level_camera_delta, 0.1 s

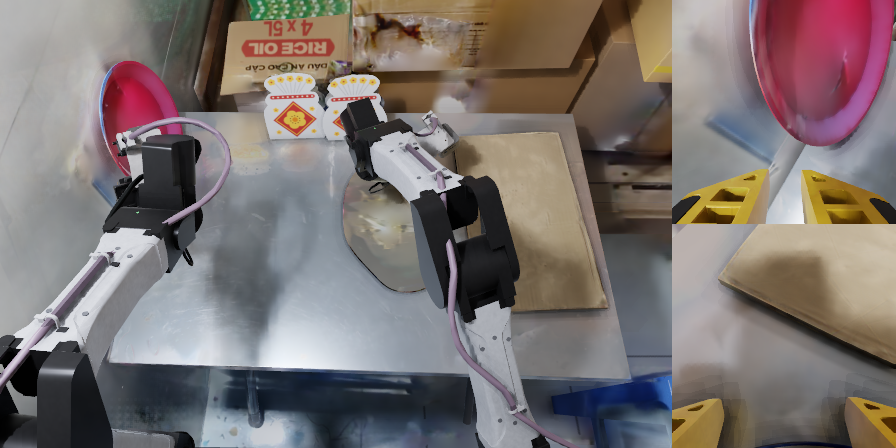R 139 804 520, 60 71 37, 51 1 -86, 62. L -326 664 416, -58 54 61, 81 31 50, 15. Camera 825, -3 89 46, 100 4 0

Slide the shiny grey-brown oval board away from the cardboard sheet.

R503510493498500499499 L513474507513501491501
